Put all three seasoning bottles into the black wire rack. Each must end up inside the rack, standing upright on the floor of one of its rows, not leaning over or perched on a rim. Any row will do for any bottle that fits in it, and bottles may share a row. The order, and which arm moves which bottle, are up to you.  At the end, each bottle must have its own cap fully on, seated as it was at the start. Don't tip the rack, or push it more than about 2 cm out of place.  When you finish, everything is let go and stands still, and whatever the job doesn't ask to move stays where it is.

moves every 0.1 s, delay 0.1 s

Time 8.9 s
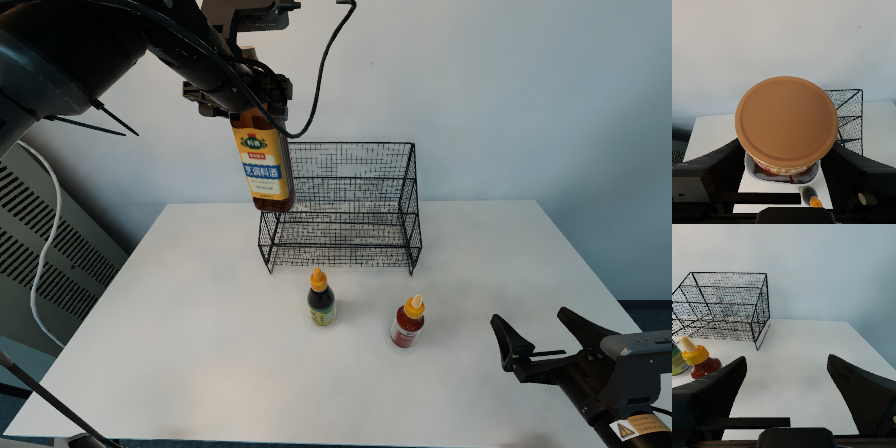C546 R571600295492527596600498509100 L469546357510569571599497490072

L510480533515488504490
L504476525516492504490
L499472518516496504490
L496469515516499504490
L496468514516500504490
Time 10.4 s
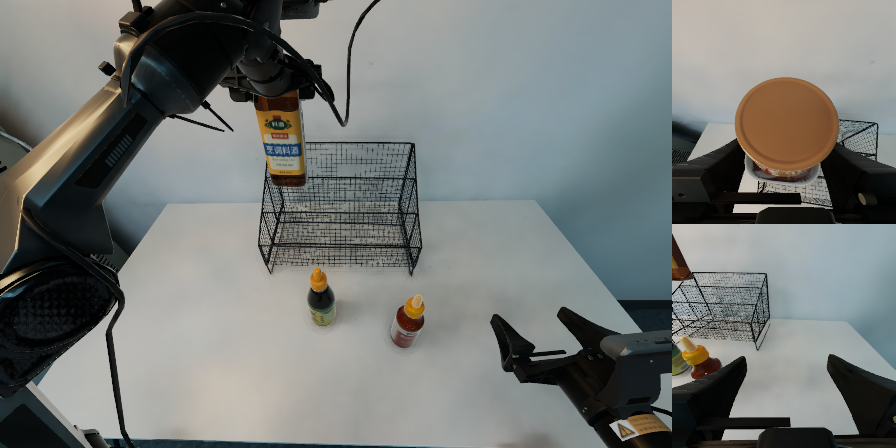C546 R571600295492527596600498509100 L474543368495560580600501505072

hold
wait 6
L500509502
L500518505499500499490
L501527507498502498490
L502532508497502497490
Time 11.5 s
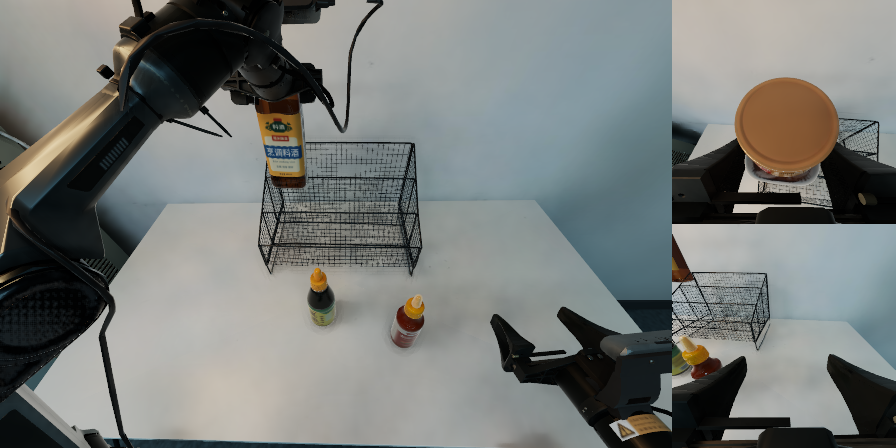C546 R571600295492527596600498509100 L475545368496560580600502504072

L501530507497502497490
L500525505497501496490
L500521503498501496490
L499518502499500496490
L499517502500500497490
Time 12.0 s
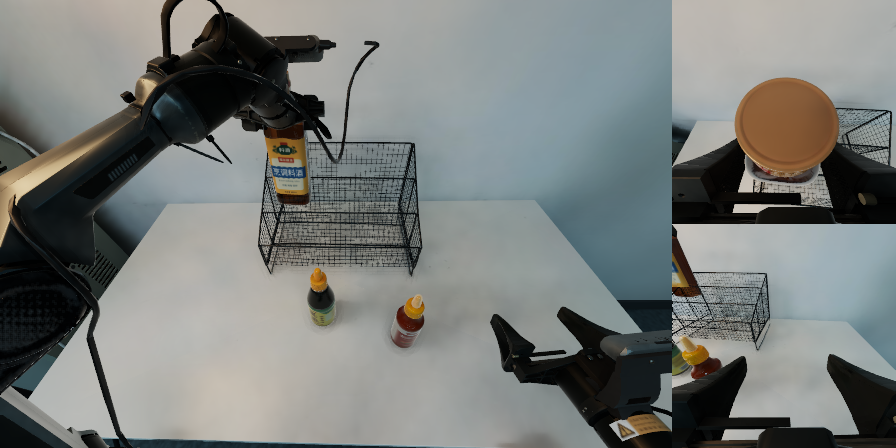C546 R571600295492527596600498509100 L475557369499563578600501500072

L499518502
L498524502
L497529502
L497536502
L497541503
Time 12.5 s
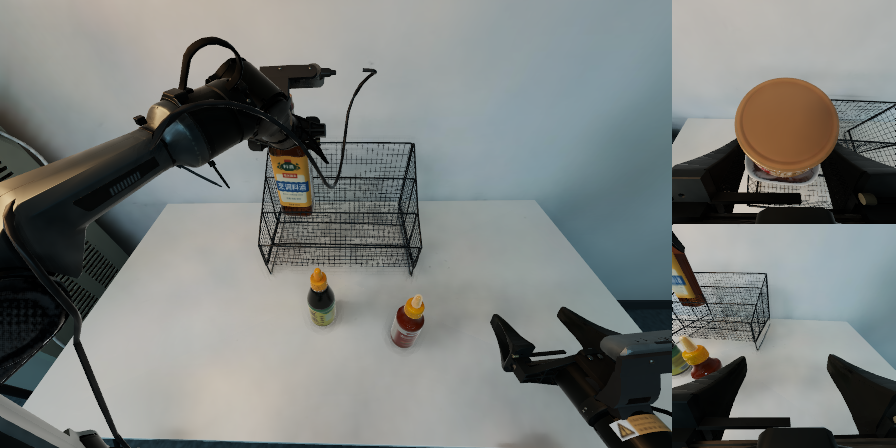C546 R571600295492527596600498509100 L475566369501563578600500499072

L497543503
L497543503
L497537503
L497533503499497499490
L497525502498497500490
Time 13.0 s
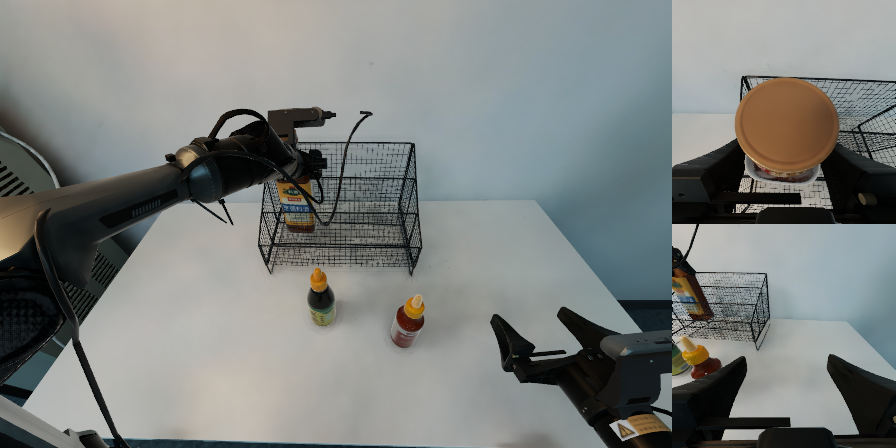C546 R571600295492527596600498509100 L476582370502561579600499499072

L496519502498497500490
L496513501498497500490
L495509500498497500490
L495507500498497500490
L495507500498497500490
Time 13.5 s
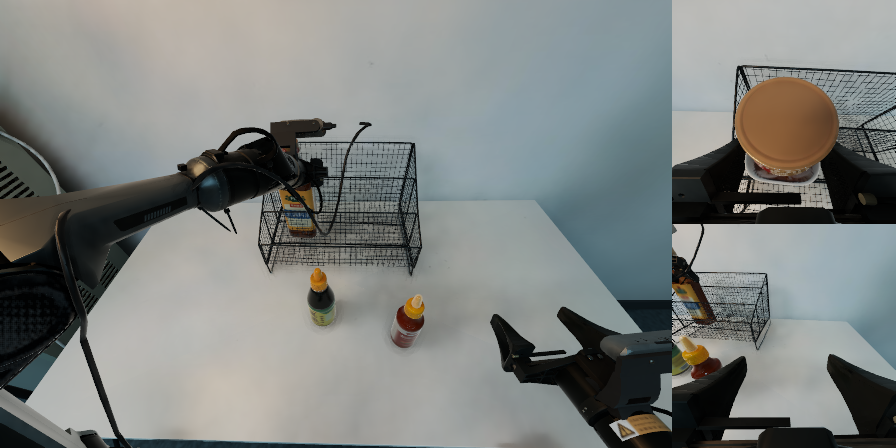C546 R571600295492527596600498509100 L476586370502561579600498499072

L495507500498497500490
L495507500497497500490
L495506500498497501490
L495505500498498501490
L495503500
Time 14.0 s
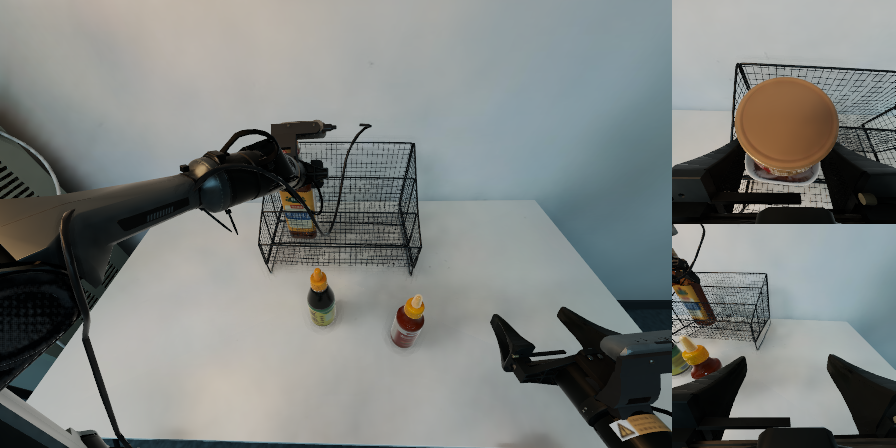C546 R571600295492527596600498509100 L476587370502561579600498500072

L496501500
L496500500
L498500500
hold
hold
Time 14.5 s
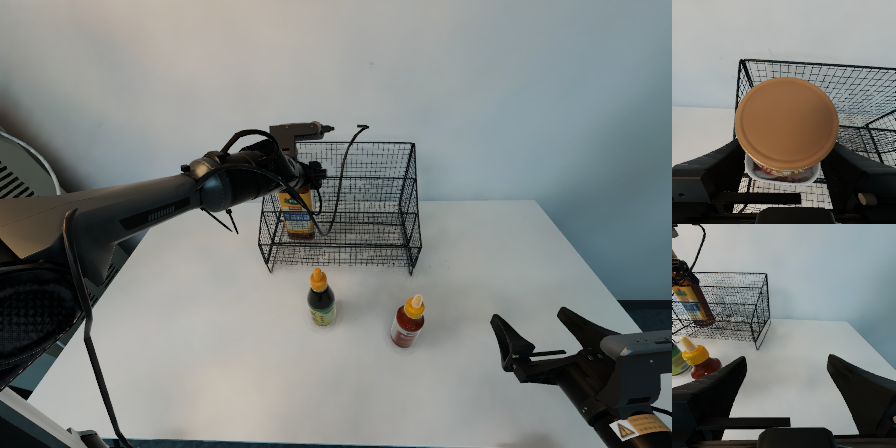C546 R571600295492527596600498509100 L475587370500562578600498502072

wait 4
L499508499498500501490
L498517498496499502490
L498515498496499502527
L498513498497499501527
L498514497497499502522
L494535493492498504500
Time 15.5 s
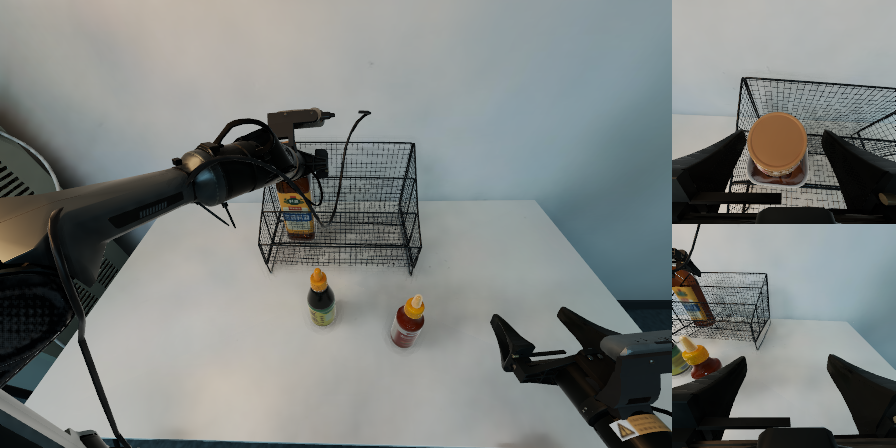C546 R571600295492527596600498509100 L476579372503557582600496500096

L492549491488497505500
L493551491487497505500
L493547491488497504500
L494534488491497503500
L496516485495498502500
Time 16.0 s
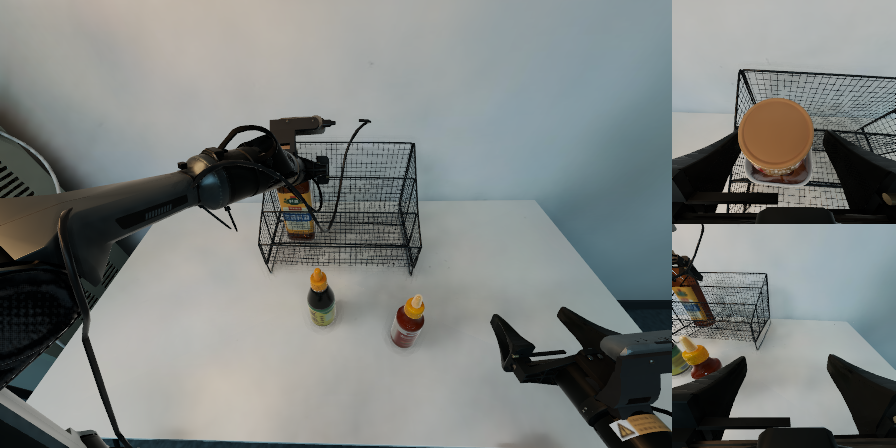C546 R571600295492527596600498509100 L475586370501561579600499500098

L500497475
L503485465
L504476457502500499500
L504475455503500499500
L502480463
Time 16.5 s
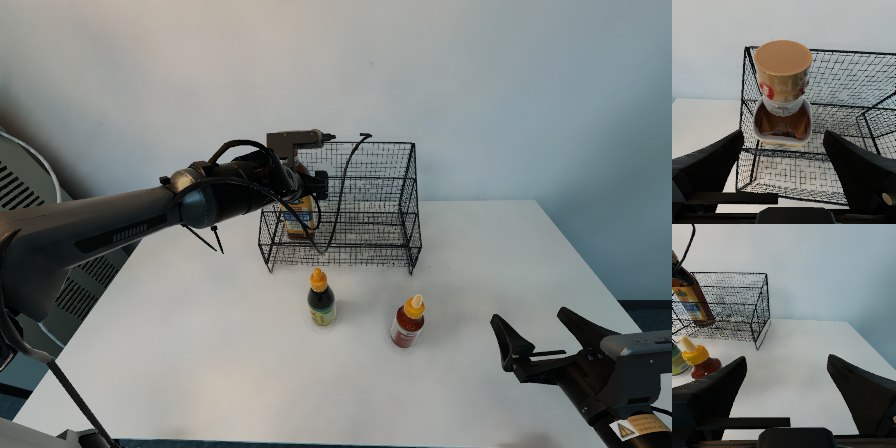C546 R571600295492527596600498509100 L475586358499564577600499502098

L501485473
L499491486
L499495493
L499496497
L499496497
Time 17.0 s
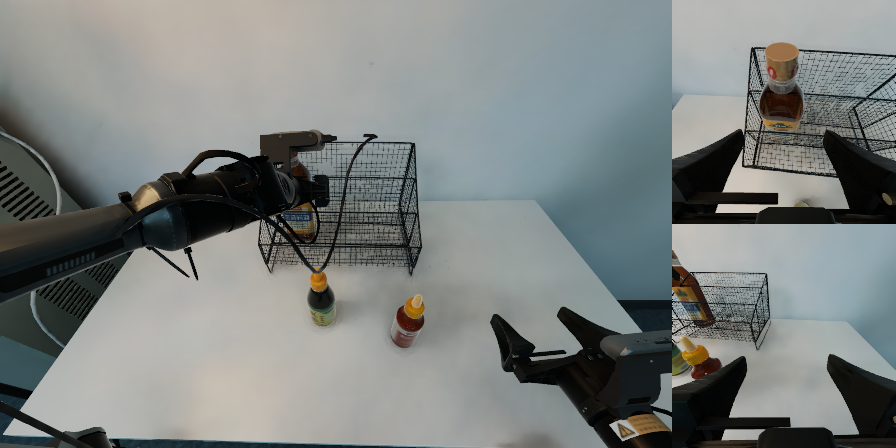C546 R571600295492527596600498509100 L475582351499563578600499502098

L499496498
L499496498
L500497498
L500498499
hold
hold
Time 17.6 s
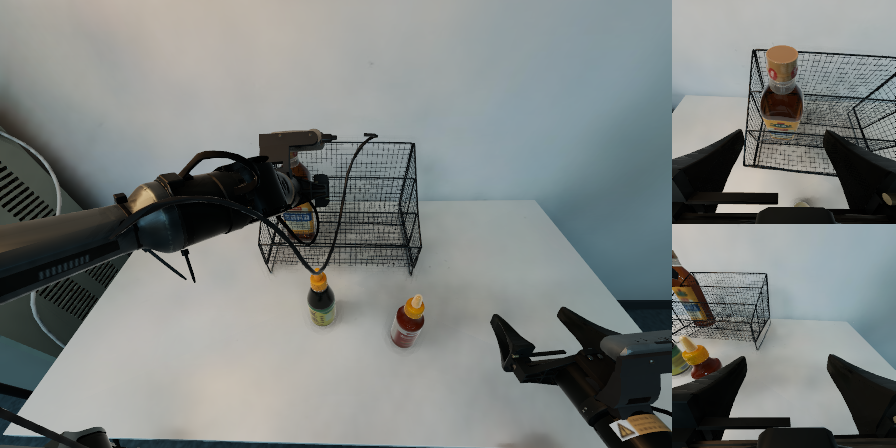C546 R571600295492527596600498509100 L475581350499562578600499502098

hold
L502504492500501500494
L505508485500502500494
L512517467498505501500
L518524454496507501500
L520529443493510501500
L520531438491511501500
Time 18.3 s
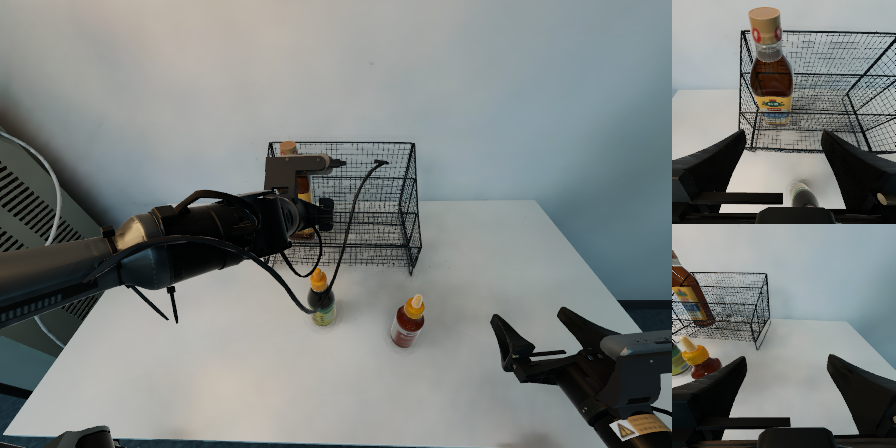C546 R571600295492527596600498509100 L479587338504565576600500495092

L516531436489511501500
L513532434487511501500
L508529440487510501500
L504526447488509502500
L502519462492506502500
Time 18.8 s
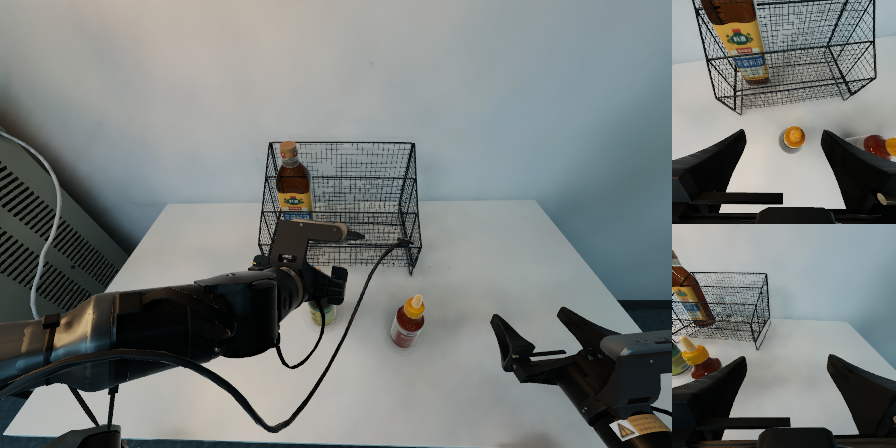C546 R571600295492527596600498509100 L485599312514575565598500478092

L501514474494505502500
L500508486497502501500
L499504493
L499502497
L499502498
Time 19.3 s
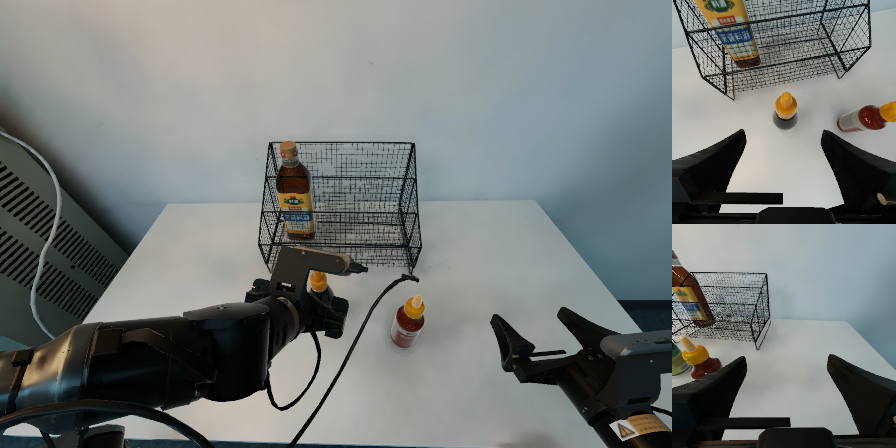C546 R571600295492527596600498509100 L485602304516578560596500473092

L500502498
L500502499
L499502499
L500502499
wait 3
L502508505
L504515510
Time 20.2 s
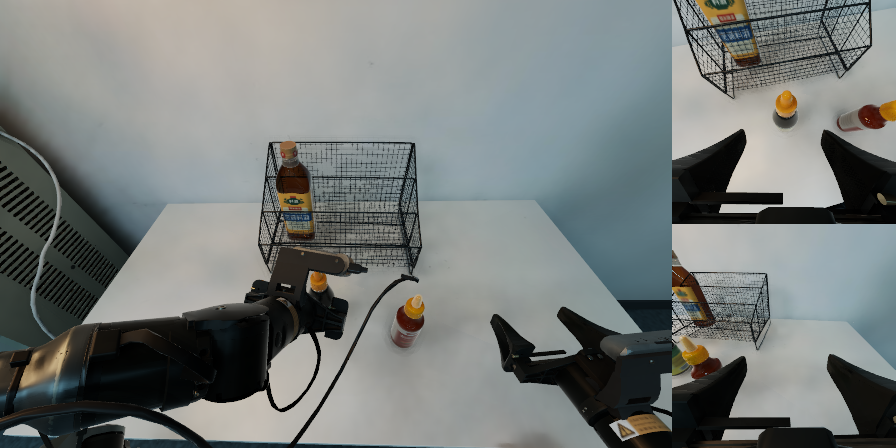C546 R571600295492527596600498509100 L485603304516579559596500474092

L507525517
L510531523
L511530524
L511528523
L509524520
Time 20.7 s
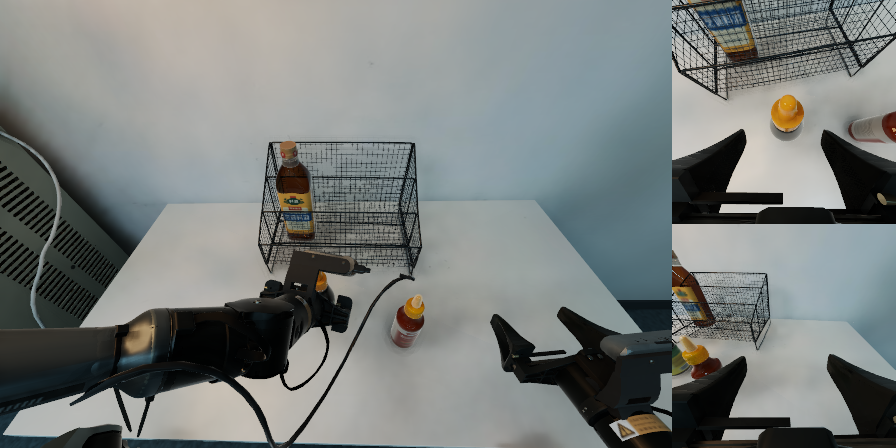C546 R571600295492527596600498509100 L487614311514579559597502475092

L508521517
L506515513
L505510509
L504505506
L504502504
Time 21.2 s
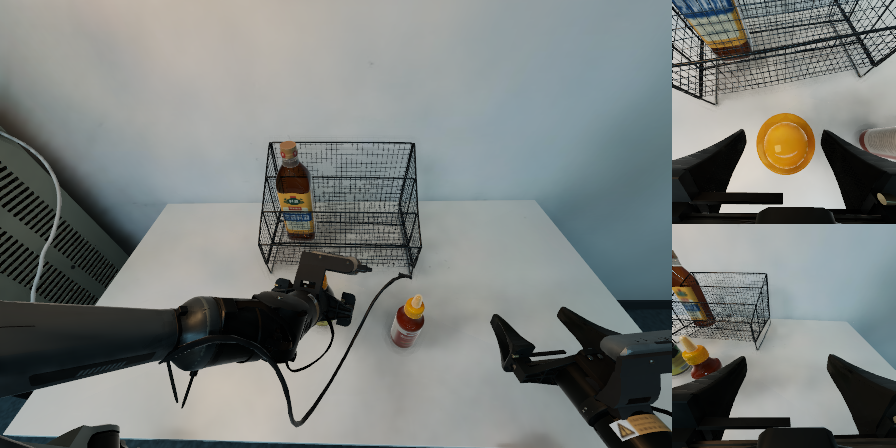C546 R571600295492527596600498509100 L489620315515579559597501474092

L503501503
L503501503
L503501503500501499460
L503500502500502499460
L503500502500501499460
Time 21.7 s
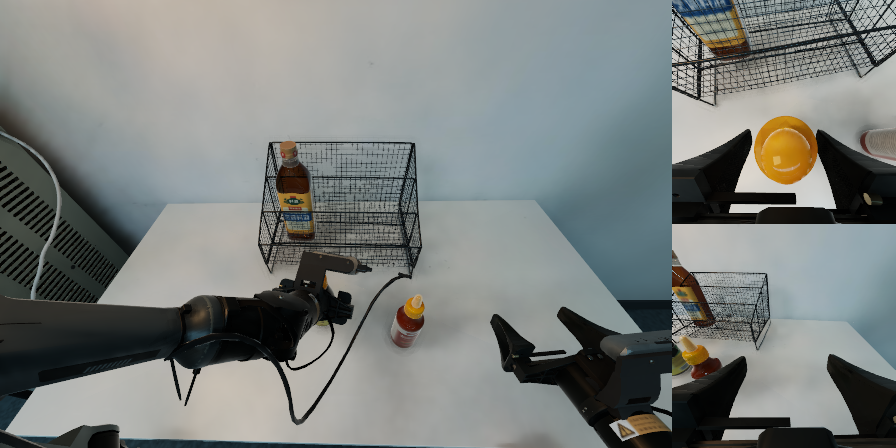C546 R571600295492527596600498509100 L489620316515579559597501474058

L502500501500501500460
L501500501500501500460
L501499501500500500460
L501499501500500500460
hold
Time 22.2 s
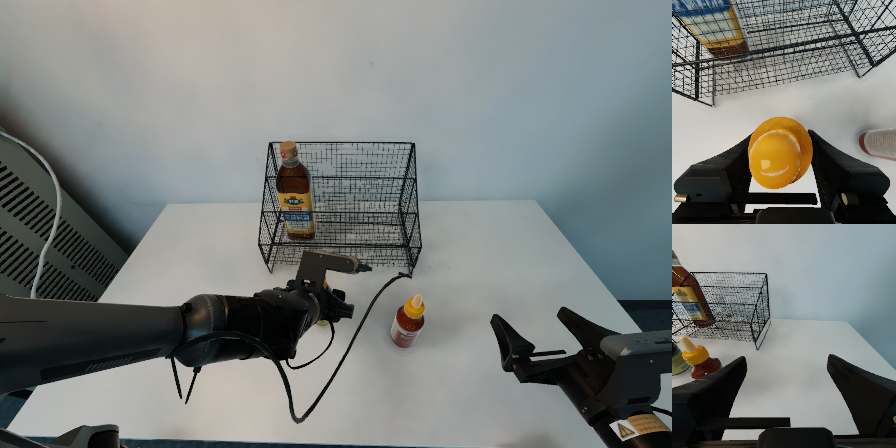C546 R571600295492527596600498509100 L489621316516579559596501474054

hold
hold
hold
L501494502
L502489504500498500490
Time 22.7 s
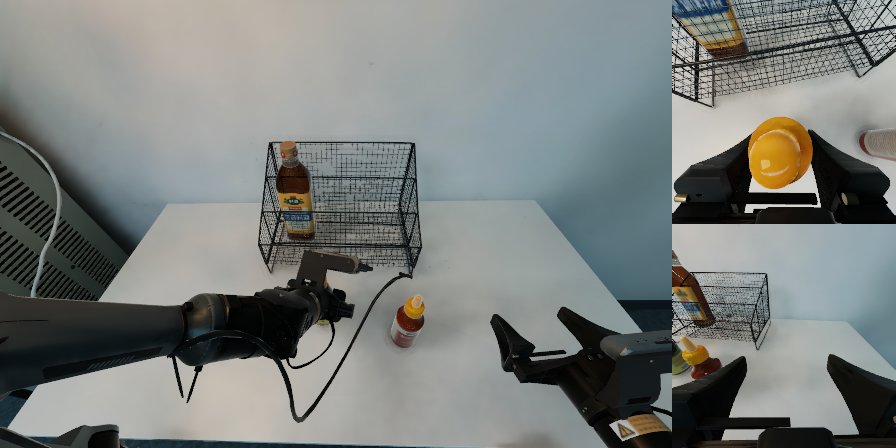C546 R571600295492527596600498509100 L489621316516579559596501473054

L503471510501496500490
L503454516501493500490
L501435522502493500490
L500423524501493500490
L499418525501495500490
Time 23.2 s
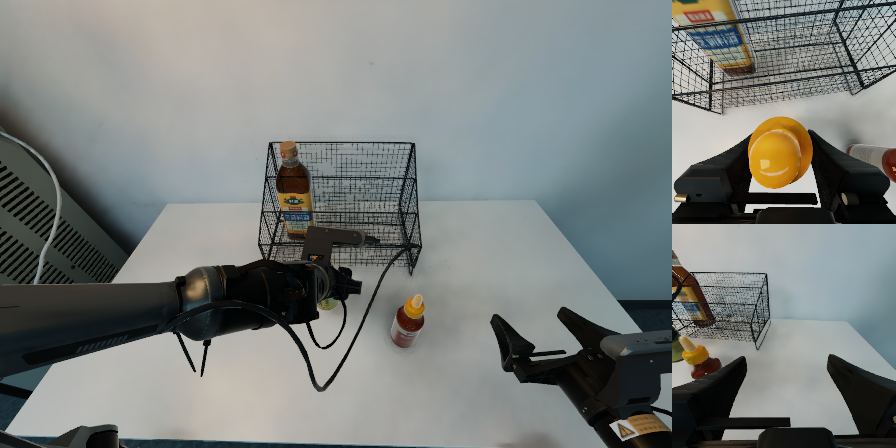C546 R571600295492527596600498509100 L492608321511580559598500480054

L498418526
L497431535
L499444544501502500490
L500469546501503500490
L501488544501503501490
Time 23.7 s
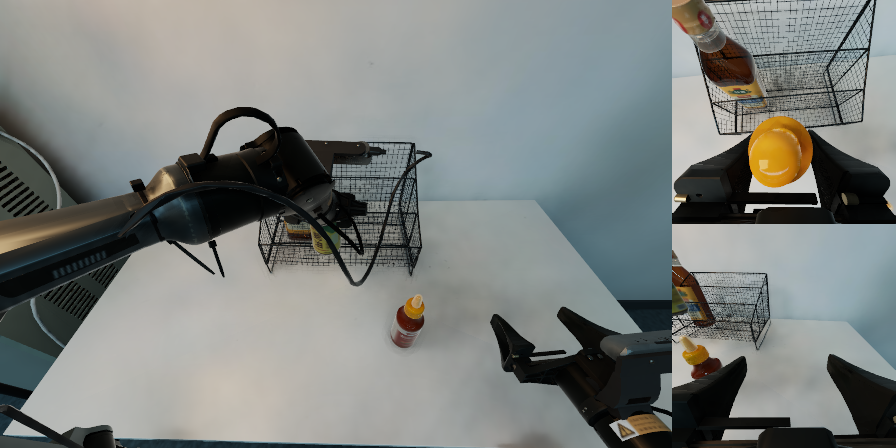C546 R571600295492527596600498509100 L493582337509580559599500484054

L501496531501503500490
L501496522
L502491511503502499490
L503487506504502498490
L503486503504501498490
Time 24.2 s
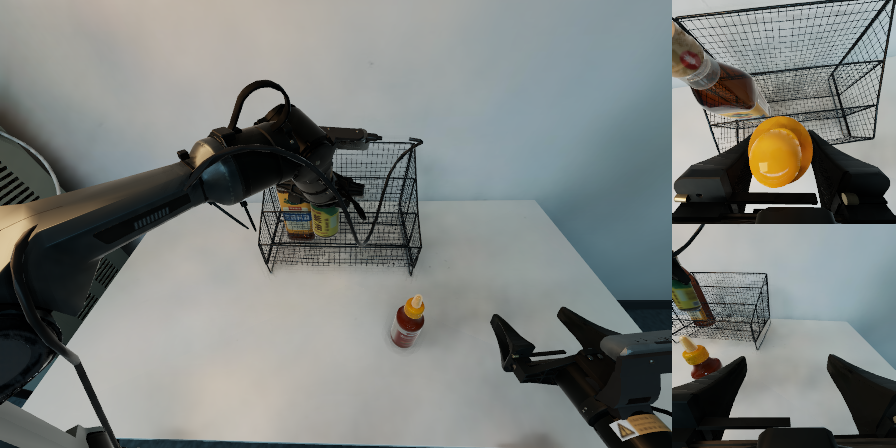C546 R571600295492527596600498509100 L492584347508582556598502483054

L503486503504501498490
L503486503504501498490
L502486502504501498490
L502488502503501498490
L502490501503501498490
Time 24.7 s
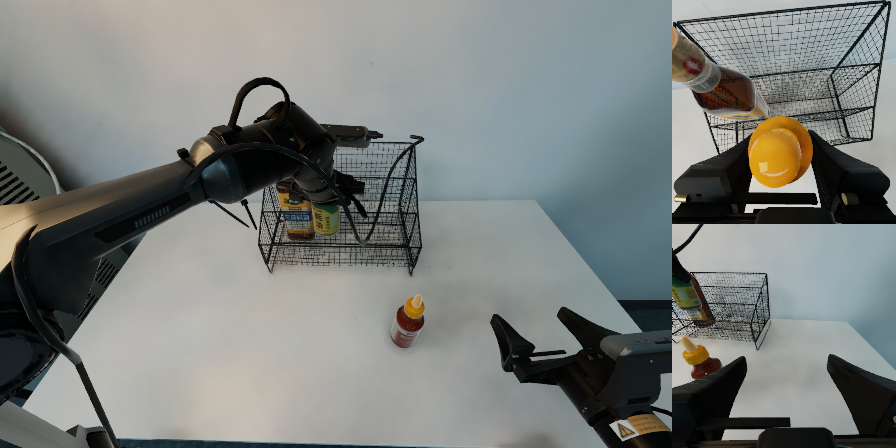C546 R571600295492527596600498509100 L493583347509582557598502482054

L501491501
L501493500
L500497500
hold
hold
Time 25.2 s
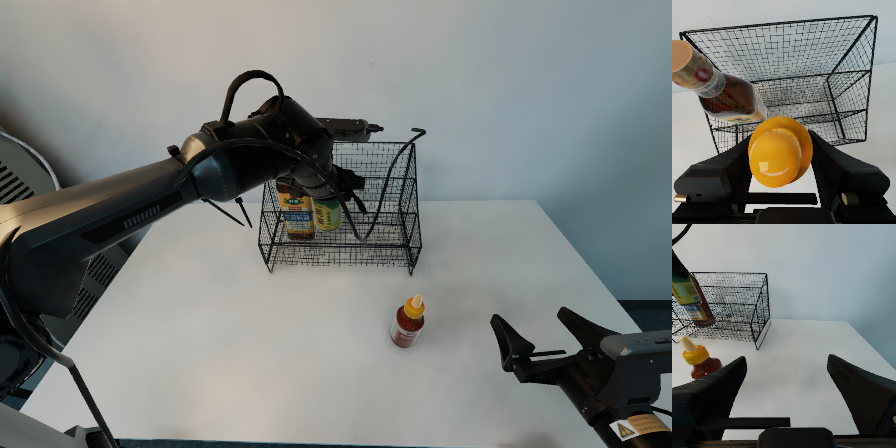C546 R571600295492527596600498509100 L493581348511580559598500482054

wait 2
L499508501
L498514502
L498520504501501500490
L497523505
L498523505
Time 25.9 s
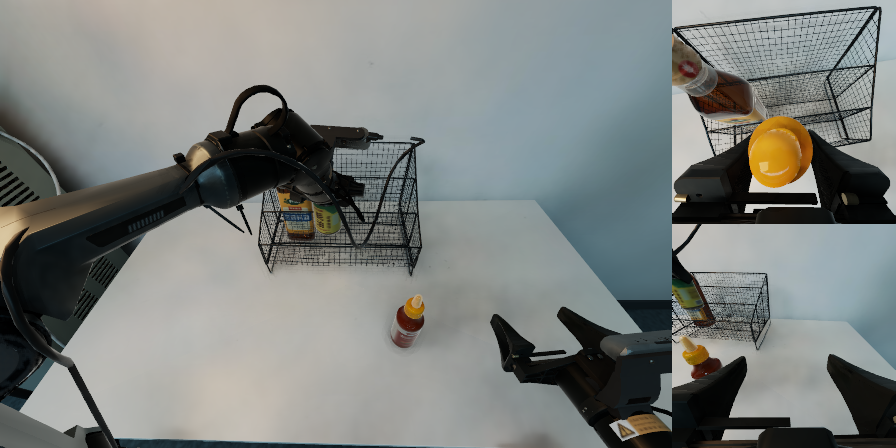C546 R571600295492527596600498509100 L493584348512580559598501480054

L498523503
L499526502
L499530502
L499539502
L499548502
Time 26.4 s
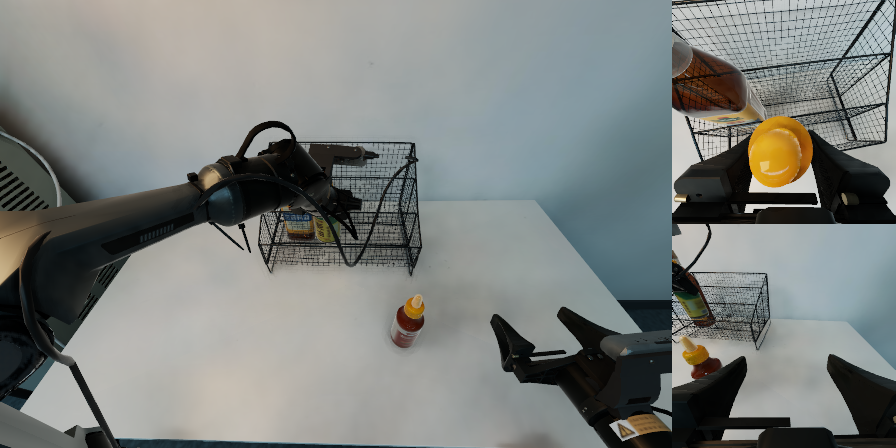C546 R571600295492527596600498509100 L493593349513578561598500479054

L499549501
L499545501
L499532501
L499522501
L498513500
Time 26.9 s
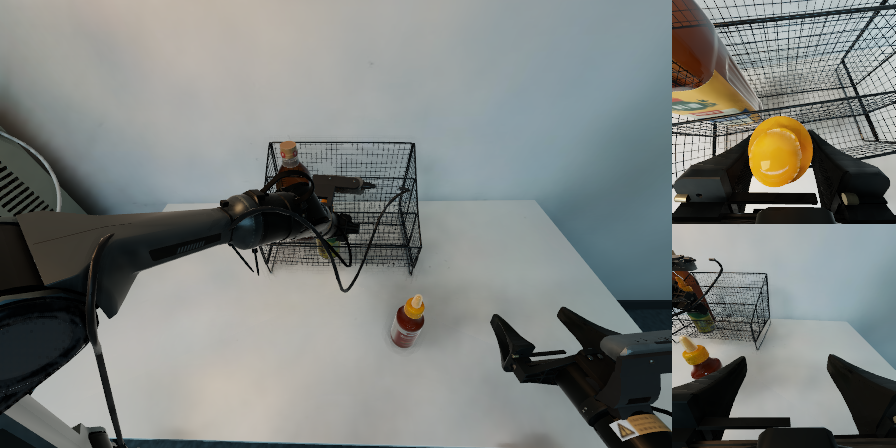C546 R571600295492527596600498509100 L493607349512578561598501479054

L498510500
L497509499
L497509499
L497509499
L497509499
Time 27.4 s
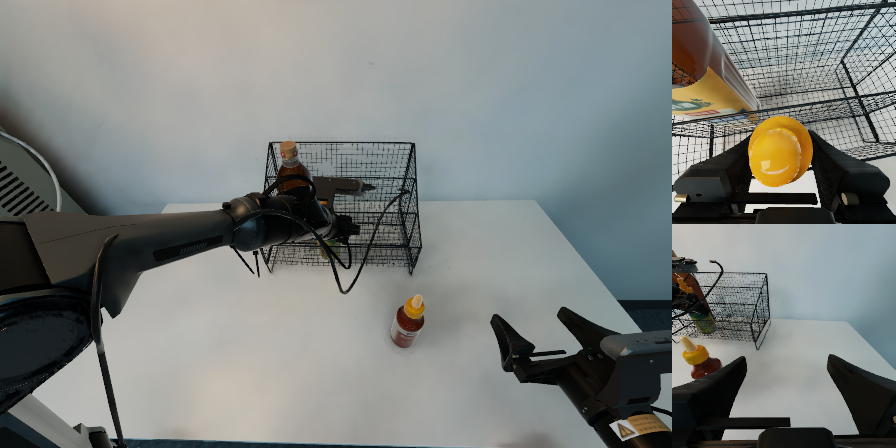C546 R571600295492527596600498509100 L493608349513578561598500479054

L497508499
L497505499
L498502499
hold
hold
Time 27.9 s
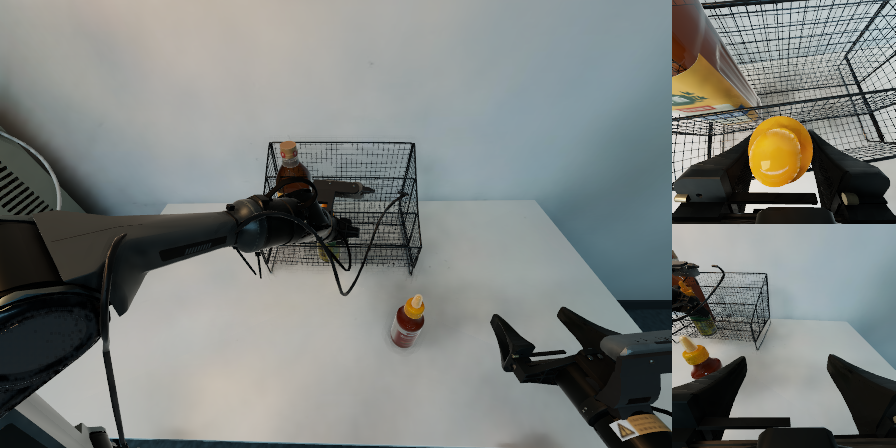C546 R571600295492527596600498509100 L493610349512579560598500480054

L498503499
L497506498499499502490
L497506499499500502525
L498503499499500502525
L499503499499500502520
L499503499
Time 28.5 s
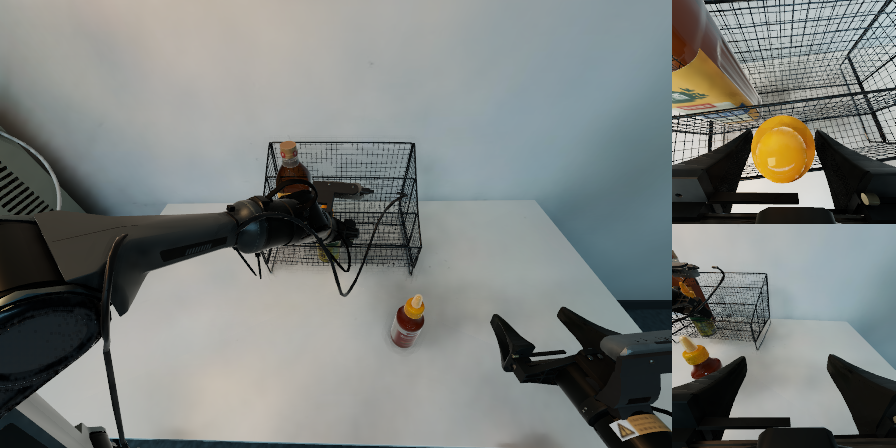C546 R571600295492527596600498509100 L492610349512579560598500481076

L499504499
L498505498
L498505498
L498500493
L498494488
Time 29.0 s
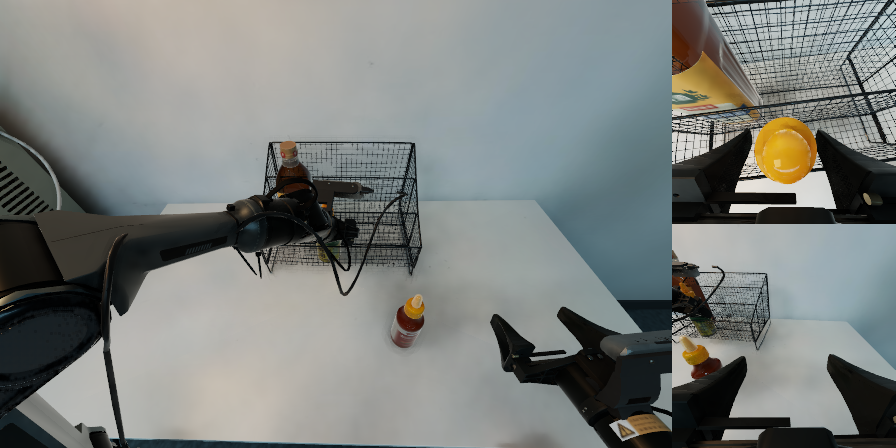C546 R571600295492527596600498509100 L492610349510579560598501481077

L496481475500500500500
L495469462
L490464451500501499522
L485465445500500499522
L475479441499499499511
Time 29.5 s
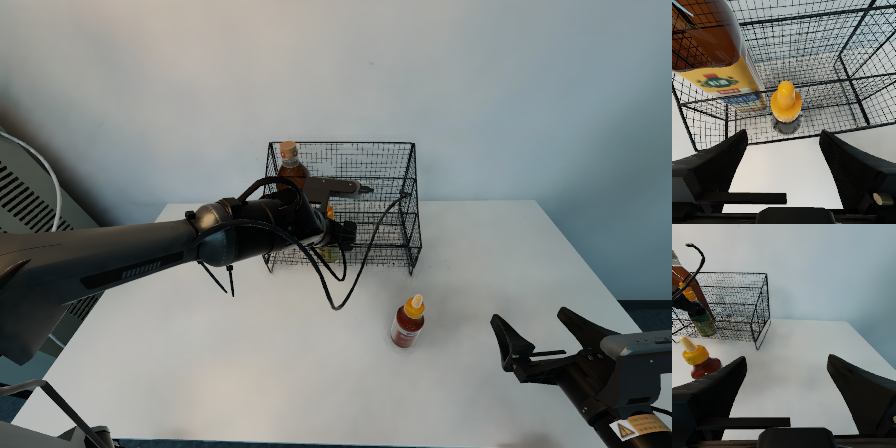C546 R571600295492527596600498509100 L489600338511578561598502480093

L466491439
L462500442
L461502445
L470502458
L478502470
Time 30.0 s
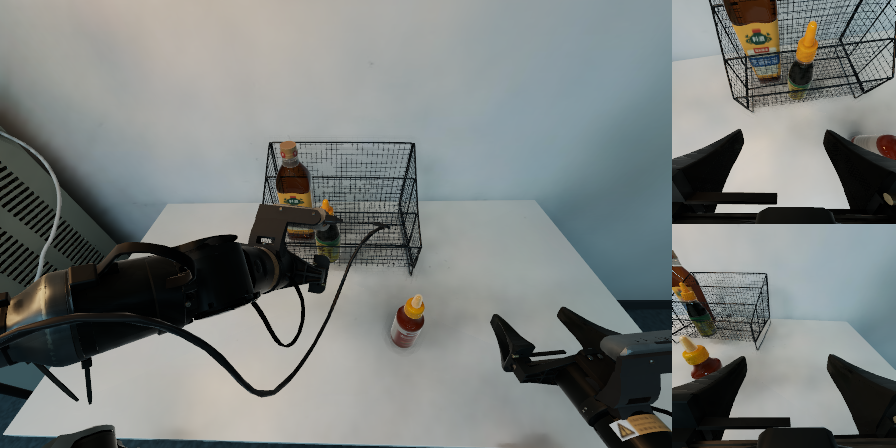C546 R571600295492527596600498509100 L476595315511579561598501480099

L488502484
L494502492
L497502496
L498502497
L498502497
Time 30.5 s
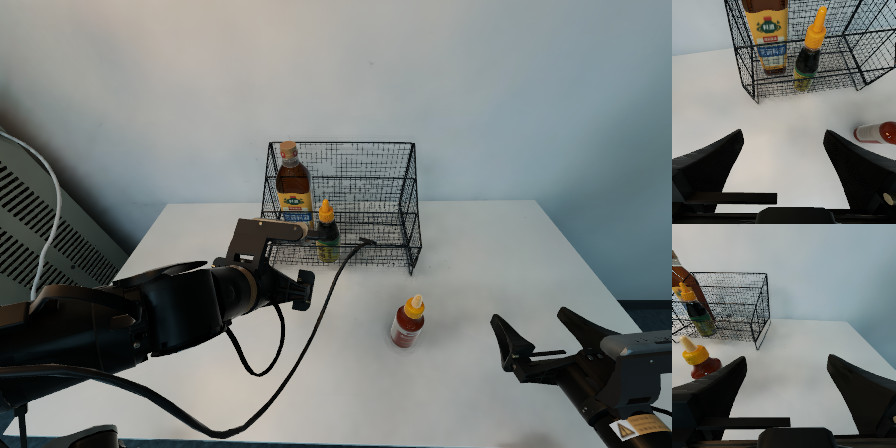C546 R571600295492527596600498509100 L472595310511579561598501481099

L498501498
hold
hold
hold
hold
R497500500497498500487
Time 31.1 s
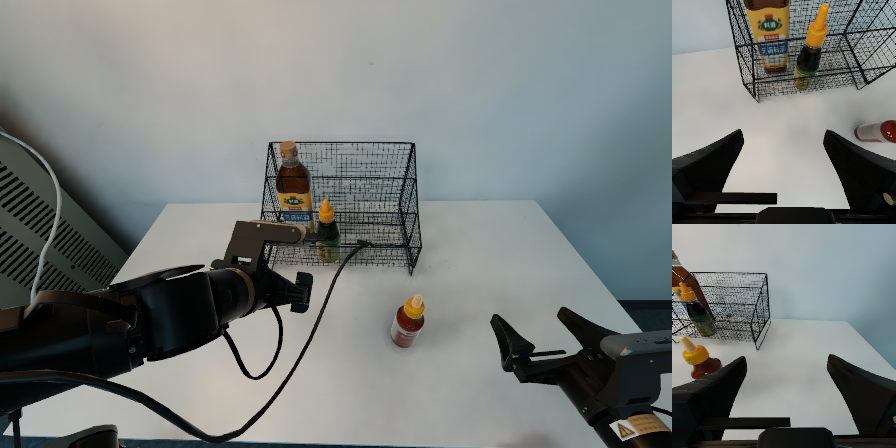C546 R571600295492527596600498509100 L471596309511579561598501481099

R494500499493496501487
R486499499485492502494
R480496499480489502500
R476496500477488502500
R474497501476489501500
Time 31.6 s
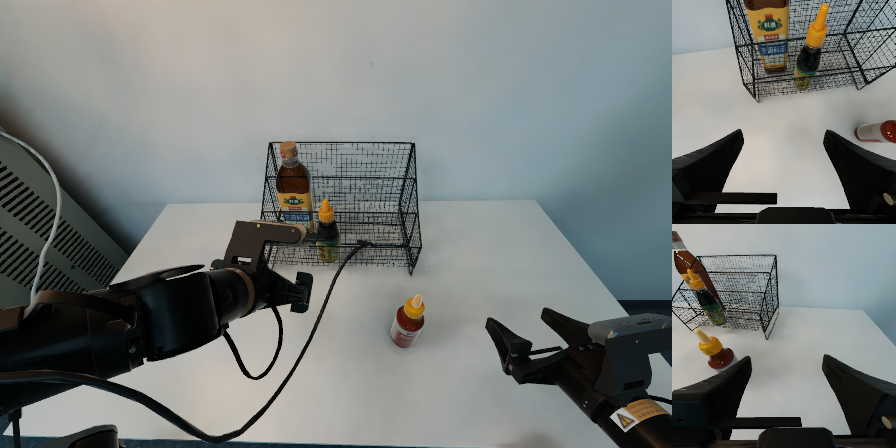C546 R566601294482543589598503518088 L471596309511579561598501481099

R472498502476489501500
R479498501485495499500
R481499500486497499500
R486498501491501498500
R479497502490503496500
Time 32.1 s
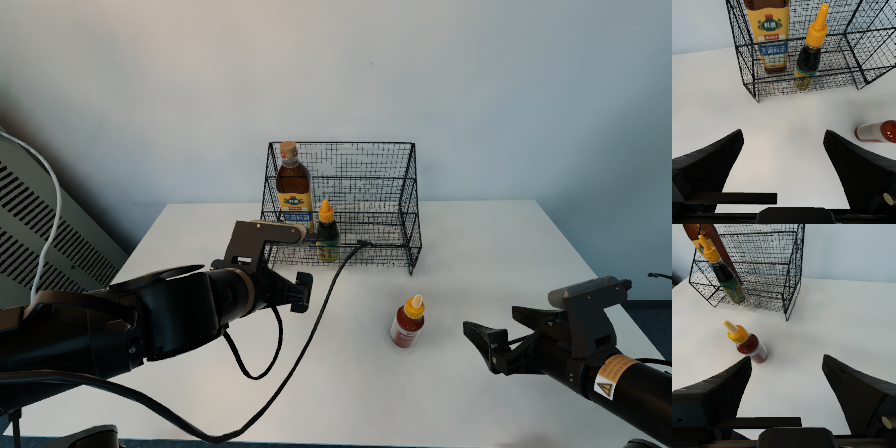C546 R556601294471565570595510530088 L471596309511579561598501481099

R473497503489504495500
R465497502490507493500
R461499499492508492500
R461500496496510492500
R464500495499510493500
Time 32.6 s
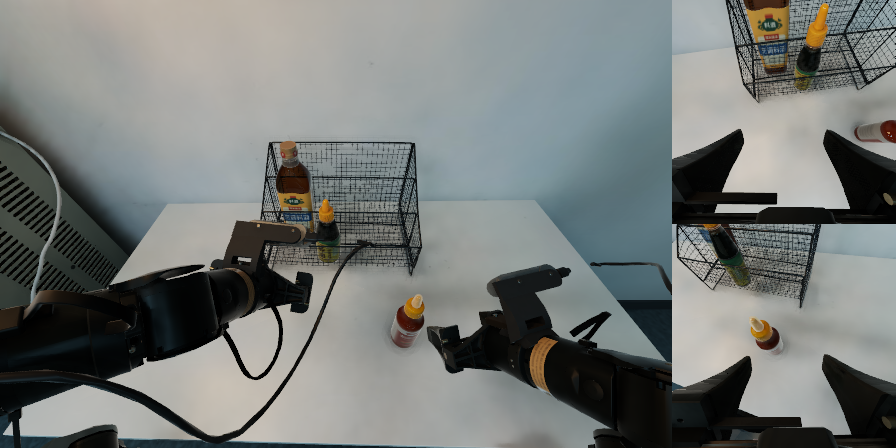C546 R542603292479578559596507526088 L471596309511579561598501481099

R474499497501509494500
R483498499502507496500
R492497501502505497500
R497496503502503499500
R499495503502502499500
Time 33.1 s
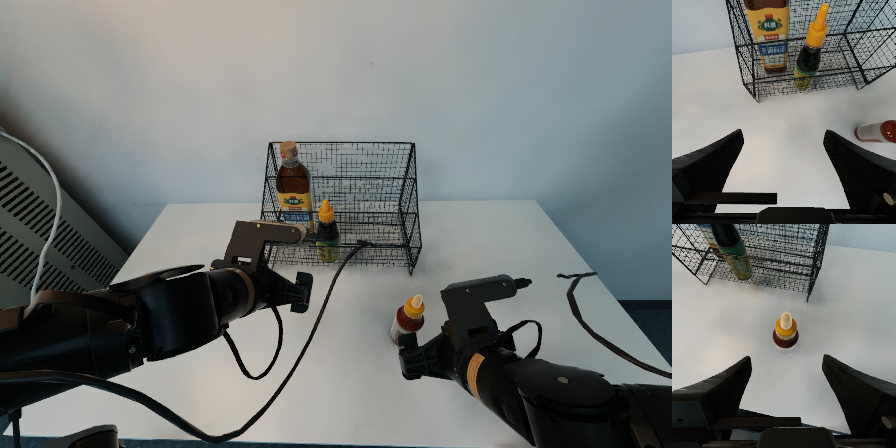C546 R533605290489581558598500518088 L471596309511579561598501481099

R500495504
R500495504
R500495504
R500497503
R500498502
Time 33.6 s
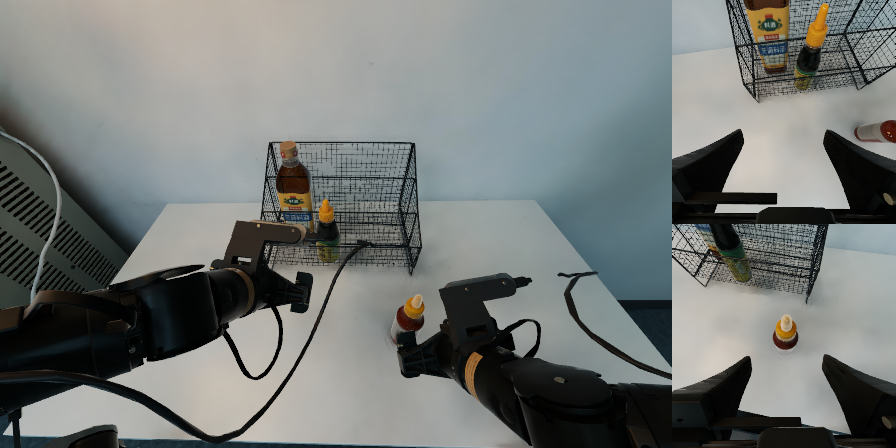C546 R533604291490580559598500517088 L471596309511579561598501481099

hold
hold
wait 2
R499506506
R497512512
R495522519
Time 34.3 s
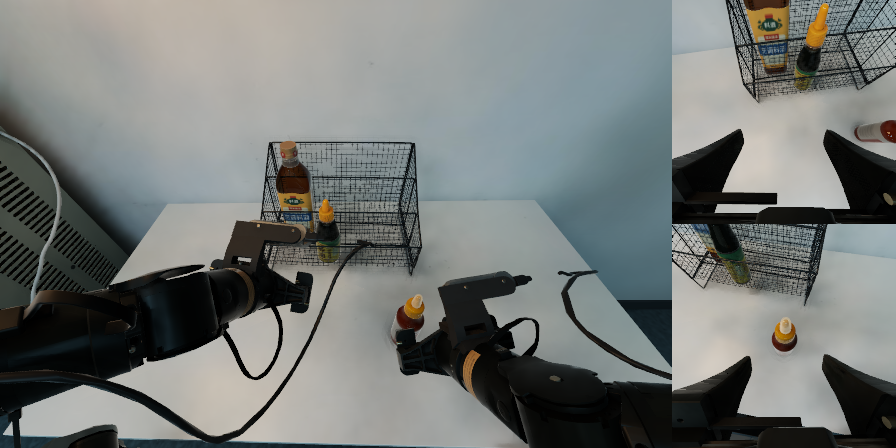C546 R533604293492579560599498516088 L471596309511579561598501481099

R493530523
R494531522
R495530520
R496526516
R497523514
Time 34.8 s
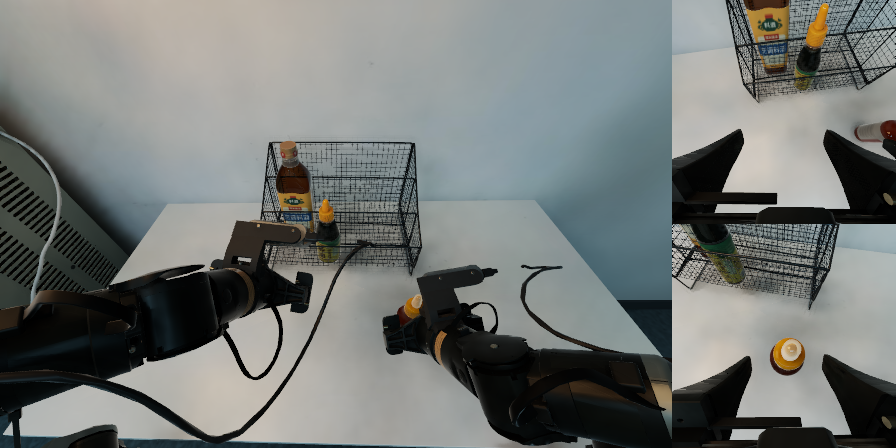C546 R531614301491579560599498516088 L471596309511579561598501481099

R498518509
R499513506
R501509501
R502506499
R503505498
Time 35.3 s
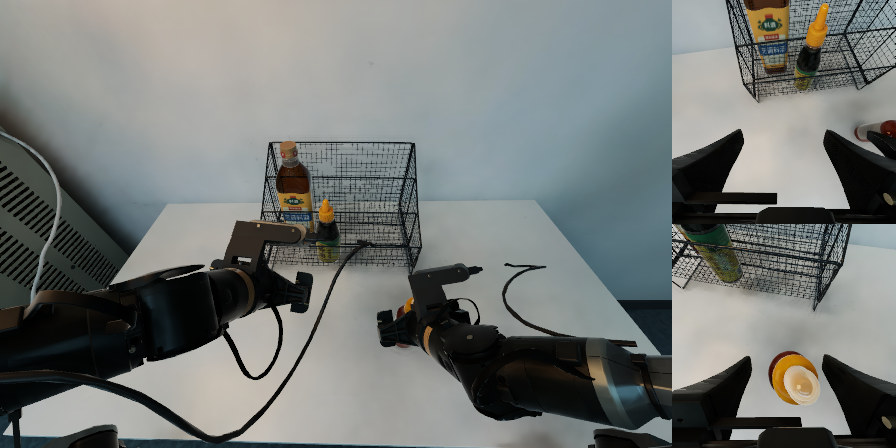C546 R529619305491579561599499517088 L471596309511579561598501481099

R503505498
R503505498498500500460
R502505497498500500460
R502504497499500500460
R501502498499500500460
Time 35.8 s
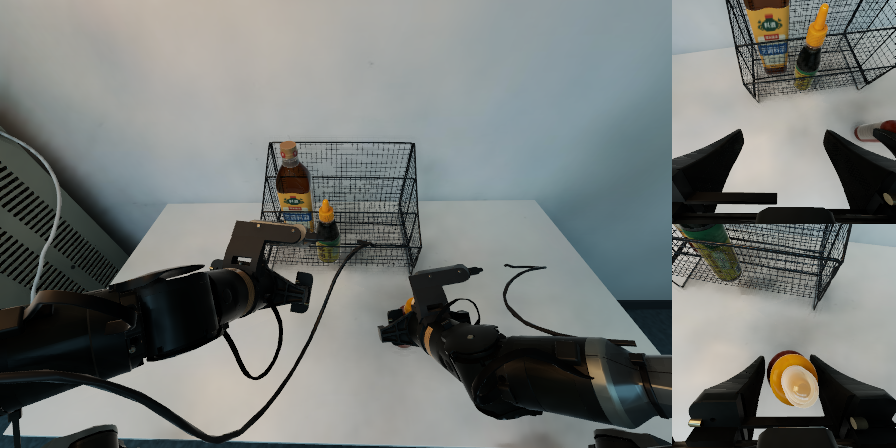C546 R530619305490579560599499517052 L471596309511579561598501481099

R501502499499500500460
R501502499499500500460
R501502498500500500460
R501501498
R501501498
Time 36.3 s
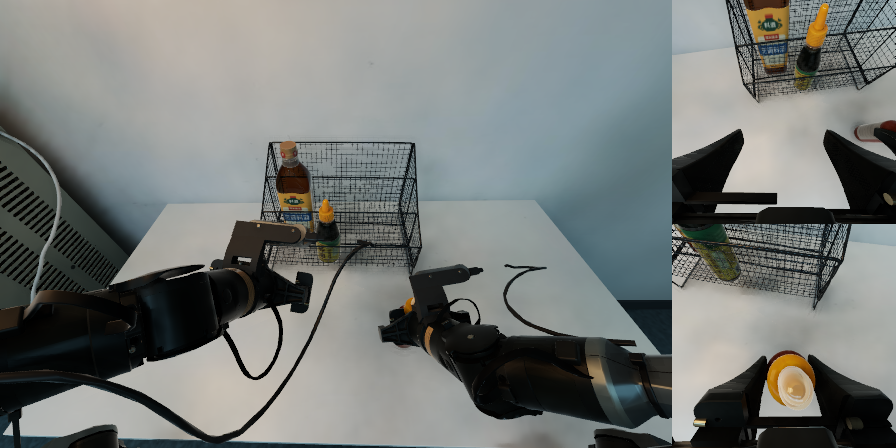C546 R530619305490579560599499517049 L471596309511579561598501481099

R501501499
hold
R501501499
hold
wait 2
R499496503499501500490
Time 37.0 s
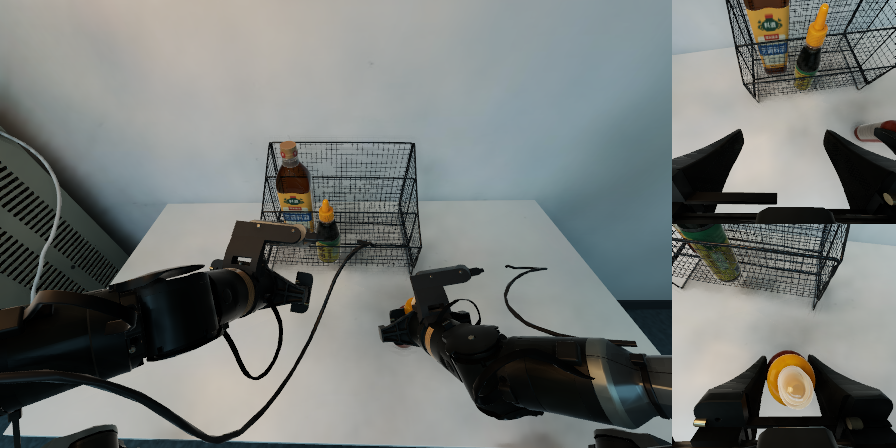C546 R530619305490579560599500516049 L471596309511579561598501481099

R497492506
R492477514500503500490
R487463523501505500490
R482446534502506501490
R480434542503506501490
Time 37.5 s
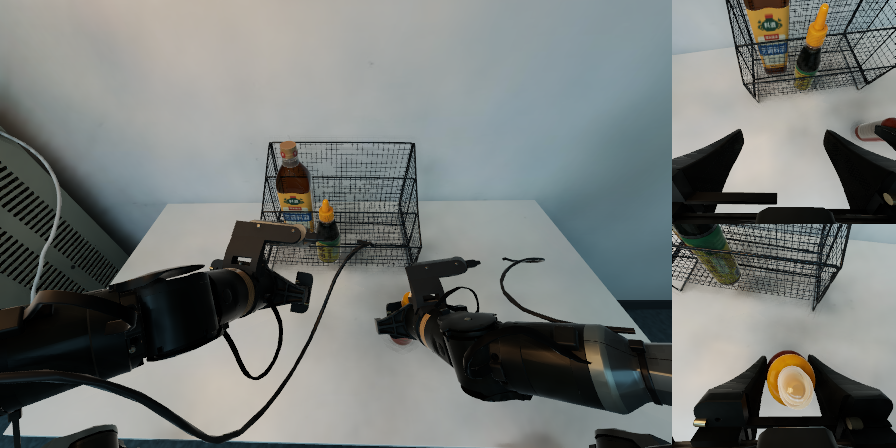C546 R527614309493581558599499513049 L471596309511579561598501481099

R482430543503504501490
R484429542502503500490
R486430542
R487430544
R487443550
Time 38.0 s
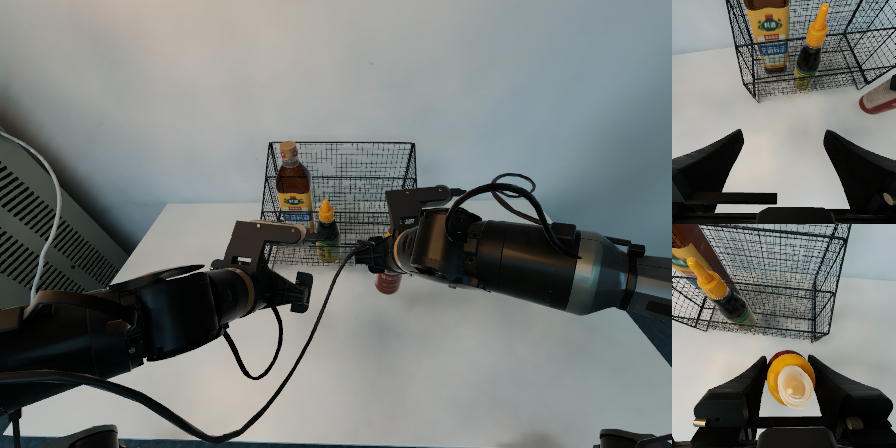C546 R521593324496581558600498509049 L471596309511579561598501481099

R487456556503499501490
R489473554503499501490
R491482548503499502490
R494485535503499502490
R495483525504499503490
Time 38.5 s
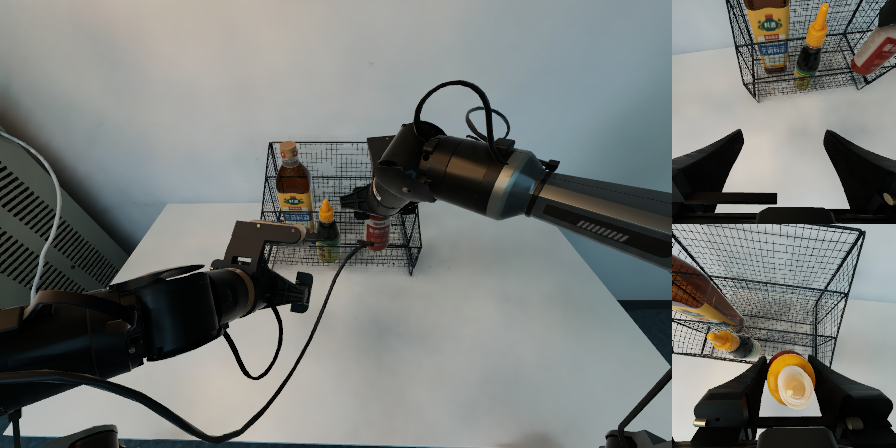C546 R517586343498583556600497509049 L471596309511579561598501481099

R496480516505499503490
R497477511505499503490
R498476509506500504490
R498477509506500504490
R499477508505500504490
